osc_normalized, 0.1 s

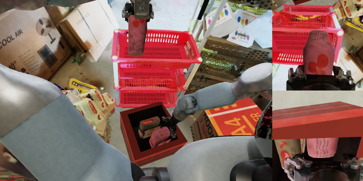R 370 -46 236, -19 33 -93, -95 -30 9, 103. L 606 149 855, 57 -3 -82, 3 100 -1, 71. Camera -2 201 1227, 58 -7 -81, -4 -100 6

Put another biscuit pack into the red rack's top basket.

[0.000, 0.002, -0.056, 0.000, 0.000, 0.000, -1.00, 0.078, -0.006, -0.001, 0.000, 0.000, 0.000, 0.42]
